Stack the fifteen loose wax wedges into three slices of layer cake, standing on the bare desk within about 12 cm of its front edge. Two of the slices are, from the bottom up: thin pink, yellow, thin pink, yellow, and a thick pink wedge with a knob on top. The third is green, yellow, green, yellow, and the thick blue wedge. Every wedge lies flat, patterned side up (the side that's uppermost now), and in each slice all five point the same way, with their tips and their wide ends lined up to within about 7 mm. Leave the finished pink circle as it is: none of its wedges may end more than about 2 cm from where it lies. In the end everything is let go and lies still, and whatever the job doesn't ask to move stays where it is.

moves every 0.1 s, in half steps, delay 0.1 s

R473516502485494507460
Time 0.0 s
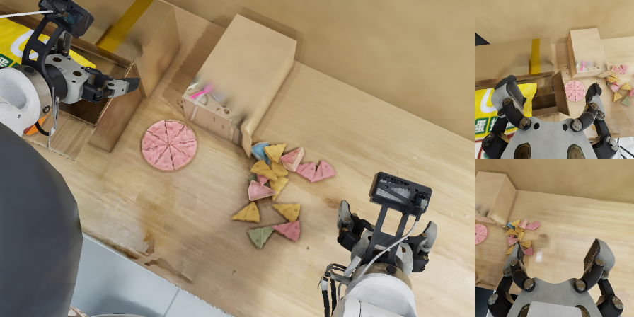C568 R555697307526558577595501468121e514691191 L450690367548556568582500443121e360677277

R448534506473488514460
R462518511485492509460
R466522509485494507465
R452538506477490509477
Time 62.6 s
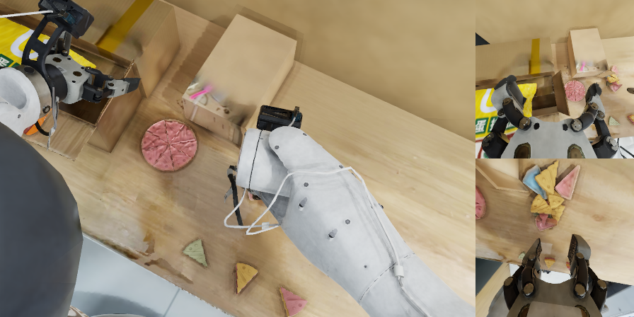C568 R516727325504598518598500478054e554644249 L450690367548556568582500443121e360677277

R491506536500520500500
R492506529498516501500
R493506523499514503500e475518513
R497504514500510500500e484516505
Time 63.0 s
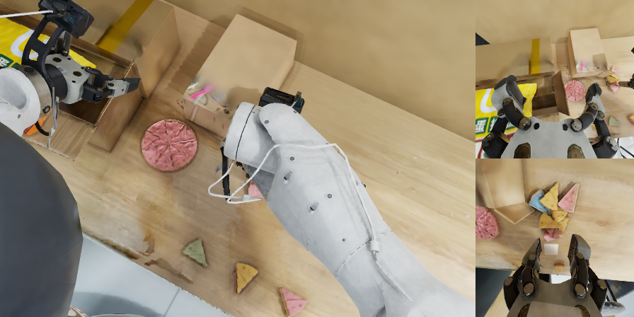C568 R514727332506598517594500466054e548646255 L450690367548556568582500443121e360677277

R495506508500510500500
R496506509500514500500
R498508513500516500500
R496508512499514503500
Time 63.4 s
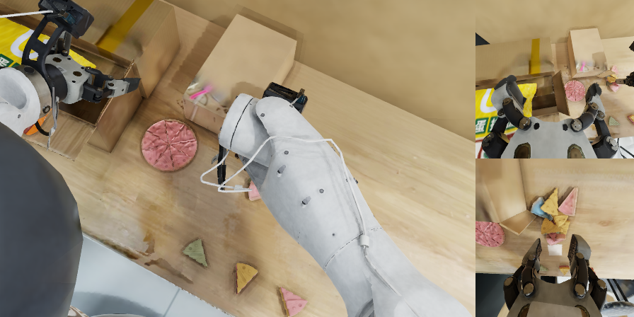C568 R514728334508598517591500457054e545648256 L450690367548556568582500443121e360677277

R496508512499514503500
R497506507500510500500
hold
hold
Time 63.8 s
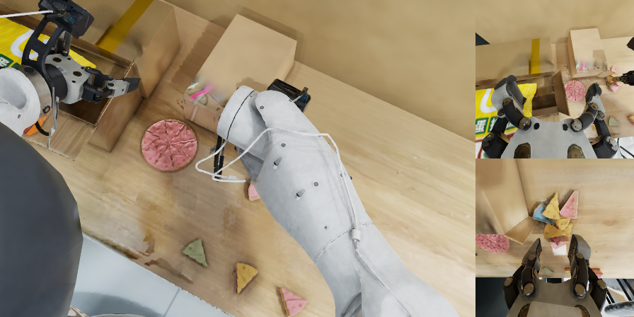C568 R513729336507598516587501451054e542650257 L450690367548556568582500443121e360677277

hold
hold
R500506500
R501512502
R501516502
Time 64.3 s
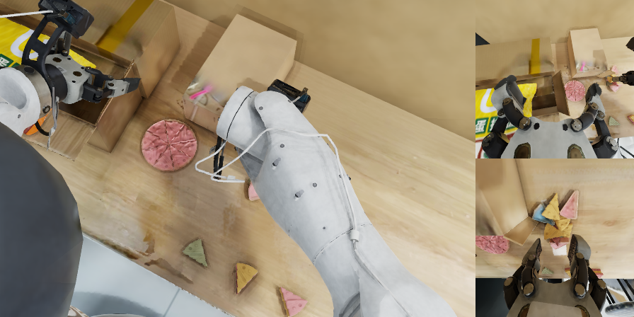C568 R513730336508598516587501451054e541650257 L450690367548556568582500443121e360677277

R501510502499498498500
R501508502
R499510503
R502514503
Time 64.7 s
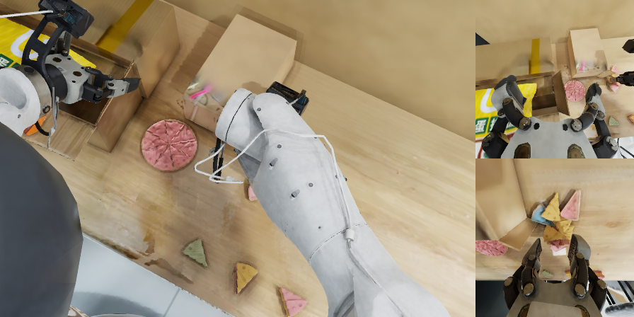C568 R513732337508598516587500451054e540651258 L450690367548556568582500443121e360677277

R501510502
R503510501
R501512502
R500508500500500500481
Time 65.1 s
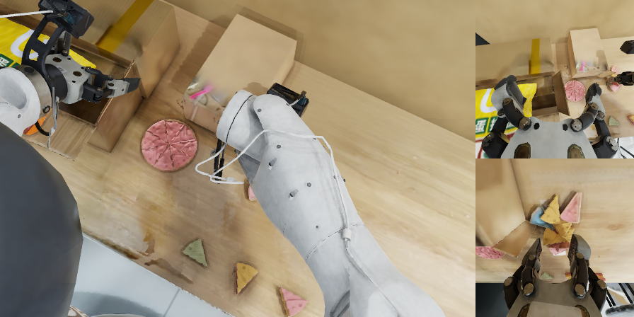C568 R514735337509598516587500451054e539652258 L450690367548556568582500443121e360677277

R500502500500500500481
R501500502502500499487
R501500502502500499493
R500500500500500500493
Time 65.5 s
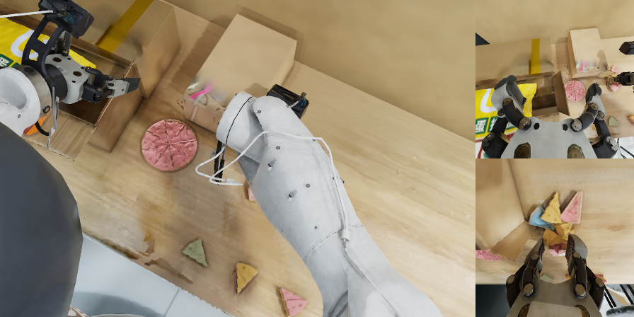C568 R514735337509598516587500451043e539653258 L450690367548556568582500443121e360677277

R500498500500500500493
hold
R498498501
R497498499
R496496498
R493494497
R494494494
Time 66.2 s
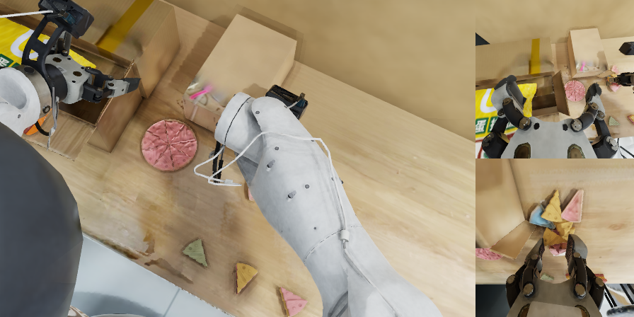C568 R513735337509598516587500451043e539653258 L450690367548556568582500443121e360677277

R491494494
R495468496
R499444498
R503448498506486499490
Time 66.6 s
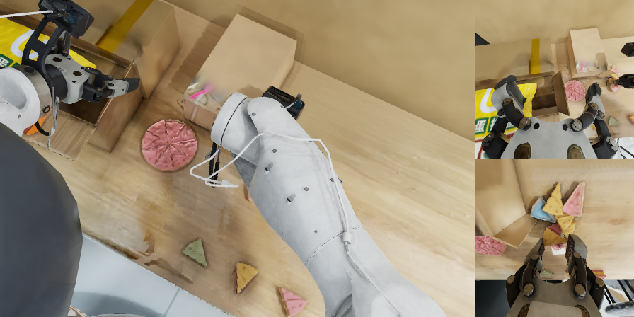C568 R512731336509598515588499452043e540653257 L450690367548556568582500443121e360677277

R494474483505472501490e522528463
R506488471506464499490e533520459
R504494465505466501490
R509494462506464499490
